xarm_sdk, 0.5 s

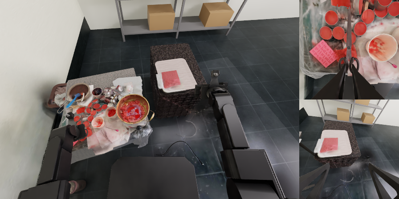R 603 -280 210, 83 -9 -54, -1 -99 15, 99. L 390 391 63, 24 7 -97, 34 -94 2, 15. Base. Camera 219 24 730, 50 0 -87, 0 -100 0
right.set_servo_cartesian([602.7, -280.1, 210.2, 164.7, -55.6, 12.4])
right.set_gripper_position(842)
left.set_servo_cartesian([389.7, 390.8, 63.2, 178.9, -14.7, 20.2])
left.set_gripper_position(131)
base.move(0.0, 0.0, 0.0)

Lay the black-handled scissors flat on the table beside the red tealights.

right.set_servo_cartesian([602.8, -280.1, 210.3, 164.7, -55.7, 12.4])
left.set_servo_cartesian([405.3, 462.3, 65.0, 179.2, -13.8, 13.0])
left.set_gripper_position(0)
base.move(-0.2, 0.1, 0.0)
